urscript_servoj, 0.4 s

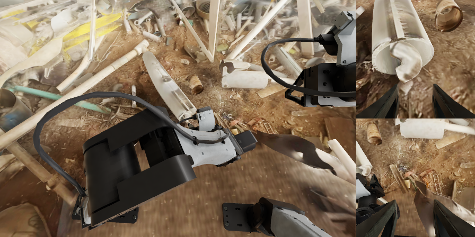R joints -9 71 87 -80 -7 -11, 260 -250 286, 46 5 -89, 7 -100 -2, 47. L joints -64 122 73 -39 -58 -84, 290 -43 39, 77 35 -53, 38 -92 -6, 44. Camera 54 2 544, 45 4 -89, 5 -100 -1
servoj([-0.1577, 1.2360, 1.5217, -1.3877, -0.1176, -0.1868]) # right
rq_move(133) # right
servoj([-1.1214, 2.1336, 1.2760, -0.6829, -1.0112, -1.4692]) # left
rq_move(141) # left

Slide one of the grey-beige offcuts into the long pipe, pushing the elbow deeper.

servoj([-0.0149, 1.0563, 1.2586, -1.2539, -0.1189, -0.1826]) # right
rq_move(132) # right
servoj([-1.1496, 1.9029, 1.0629, -0.7115, -0.8984, -1.4800]) # left
rq_move(143) # left
